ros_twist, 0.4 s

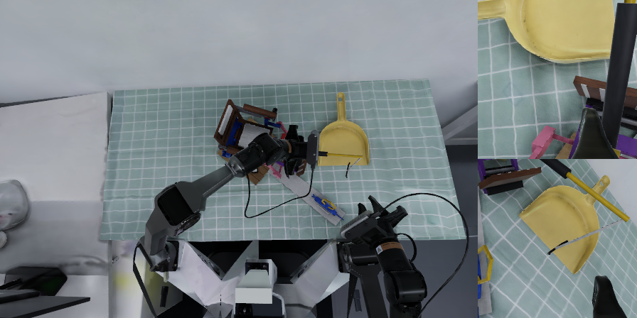R 121 -293 270, 82 3 -57, 46 -64 62, 27. L 303 -146 176, 26 -51 -82, -94 8 -34, 36. Camera 0 -11 1062, 30 6 -95, 1 -100 -6

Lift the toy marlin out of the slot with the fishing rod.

right_twist: {linear: {x: 0.001, y: 0.000, z: 0.000}, angular: {x: 0.00, y: 0.00, z: 0.00}}
right_gripper: {position: 0.028}
left_twist: {linear: {x: -0.002, y: -0.006, z: -0.010}, angular: {x: -0.01, y: 0.00, z: -0.01}}
left_gripper: {position: 0.037}
